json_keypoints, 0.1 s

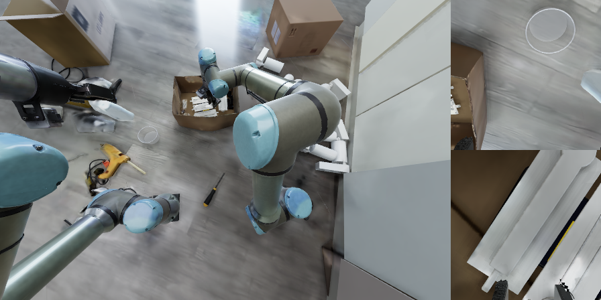R 600 25 71, 0 0 -100, 74 67 0, 35. L 372 367 423, 46 1 -89, -2 100 1, 88. Camera 76 6 771, 29 -6 -96, -7 -100 4
{"right": {"points": [600.3, 25.1, 191.1, 579.9, 6.7, 71.0, 620.9, 44.1, 71.1]}, "left": {"points": [316.6, 365.4, 528.9, 371.6, 420.9, 423.1, 373.2, 313.4, 422.3]}}

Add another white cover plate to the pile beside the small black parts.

{"right": {"points": [586.2, 43.9, 187.9, 561.2, 30.5, 68.0, 609.6, 58.3, 67.8]}, "left": {"points": [316.6, 365.4, 529.0, 371.6, 420.9, 423.1, 373.2, 313.3, 422.3]}}
